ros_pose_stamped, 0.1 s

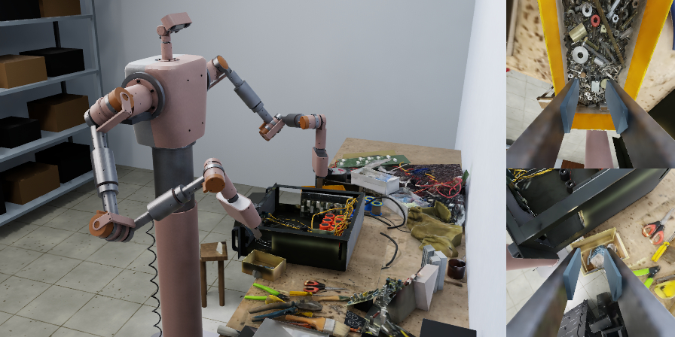R 455 -325 139, 27 42 -87, 83 -55 0, 26. L 519 294 64, 0 0 -100, 39 -92 0, 29. Camera 941 -1678 879, -32 88 -34, 94 34 0
right_pose: {position: {x: 0.4547, y: -0.3246, z: 0.1391}, orientation: {x: -0.851, y: -0.457, z: -0.227, w: 0.122}}
right_gripper: {position: 0.0258}
left_pose: {position: {x: 0.5194, y: 0.2945, z: 0.0644}, orientation: {x: -0.980, y: -0.201, z: -0.001, w: 0.001}}
left_gripper: {position: 0.0288}

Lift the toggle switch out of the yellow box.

right_pose: {position: {x: 0.4528, y: -0.3248, z: 0.1350}, orientation: {x: -0.852, y: -0.457, z: -0.224, w: 0.122}}
right_gripper: {position: 0.0260}
left_pose: {position: {x: 0.5229, y: 0.2928, z: 0.0701}, orientation: {x: -0.979, y: -0.202, z: -0.001, w: 0.000}}
left_gripper: {position: 0.0226}
